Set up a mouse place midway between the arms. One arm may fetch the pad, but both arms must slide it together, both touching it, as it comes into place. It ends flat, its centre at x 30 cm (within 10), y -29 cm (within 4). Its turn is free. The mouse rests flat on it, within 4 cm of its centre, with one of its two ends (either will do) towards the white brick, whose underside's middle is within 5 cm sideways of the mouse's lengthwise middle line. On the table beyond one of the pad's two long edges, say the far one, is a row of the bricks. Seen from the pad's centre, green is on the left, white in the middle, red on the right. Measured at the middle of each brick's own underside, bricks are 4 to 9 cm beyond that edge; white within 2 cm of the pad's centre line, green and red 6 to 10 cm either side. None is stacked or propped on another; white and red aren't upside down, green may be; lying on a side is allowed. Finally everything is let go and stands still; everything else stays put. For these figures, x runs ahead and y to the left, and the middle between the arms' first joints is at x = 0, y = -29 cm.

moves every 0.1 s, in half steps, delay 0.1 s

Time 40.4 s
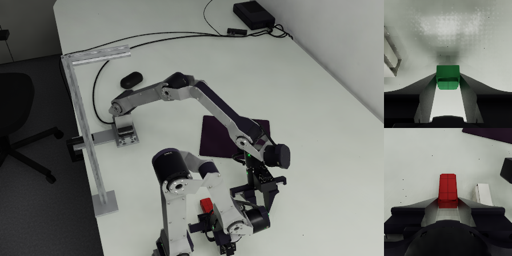C544 R511734407479568570596500528031 L548734405515586451596499528031

R493514500 L500522507
R493508500 L500514507
R494502502 L500508507
R497500502 L500504507
R497500502 L502504506
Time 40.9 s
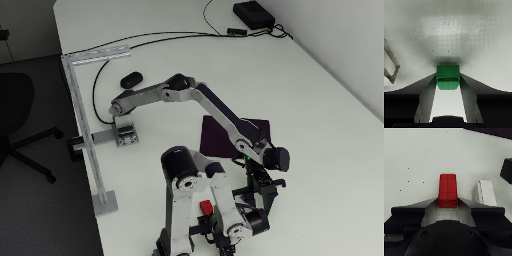C544 R511737407479568570596501528031 L548737405515586451596499528031

R496498501 L502504506
R496498501 L501502504
hold
hold
hold
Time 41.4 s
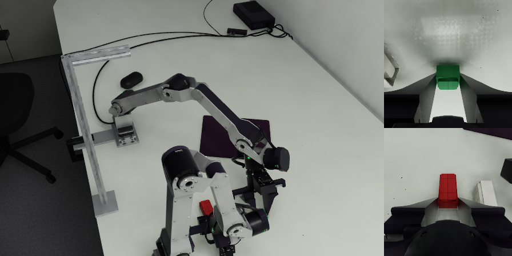C544 R510736407478568570596501528031 L548737405514586452596500528031

hold
R500500500502500499520 L500500500500500500519
R500500500502500499520 L500500500500500500519
R500500500500500500517 L501500502500500500517
hold
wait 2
